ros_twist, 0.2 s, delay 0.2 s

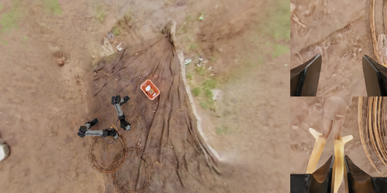R 303 -64 138, 27 12 -96, 37 -93 -2, 11. L 367 118 210, 66 -27 -70, 8 -90 43, 56. Camera 384 466 1497, -16 12 -98, 61 79 0

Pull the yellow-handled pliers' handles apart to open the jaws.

right_twist: {linear: {x: 0.027, y: -0.012, z: 0.005}, angular: {x: 0.02, y: 0.01, z: 0.04}}
right_gripper: {position: 0.000}
left_twist: {linear: {x: -0.242, y: -0.134, z: -0.067}, angular: {x: -0.90, y: 0.06, z: -0.05}}
left_gripper: {position: 0.040}
